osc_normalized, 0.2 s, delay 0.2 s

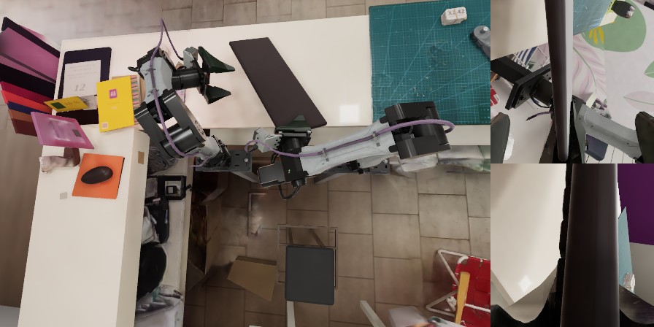R 102 -32 127, 89 17 -41, 44 -23 86, 21. L 226 183 159, 34 -81 -48, 43 -32 85, 87. Camera -123 5 856, 13 16 -98, 3 -99 -16

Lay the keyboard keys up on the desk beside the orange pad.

[0.010, 0.003, 0.034, 0.015, 0.032, -0.008, 1.00, -0.023, -0.001, -0.014, -0.023, 0.012, -0.006, -0.99]
